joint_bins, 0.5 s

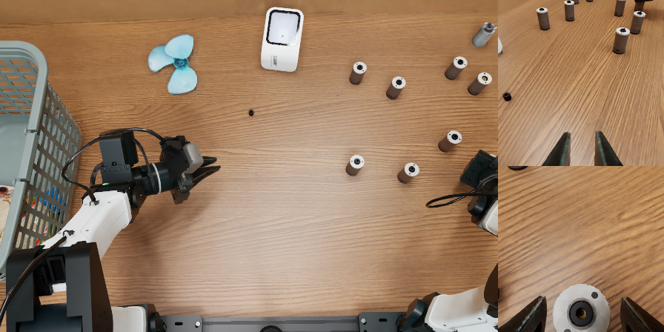R joints -32 96 32 22 -1 0, 328 -456 45, 62 -39 -68, -53 -85 0, 47. L joints 5 89 36 -1 63 51, 311 124 126, 34 -87 -37, -93 -37 2, 13. Camera 33 29 902, 33 3 -94, -1 -100 -4

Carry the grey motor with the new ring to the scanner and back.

128 128 128 129 128 128 50 128 128 128 128 128 128 35
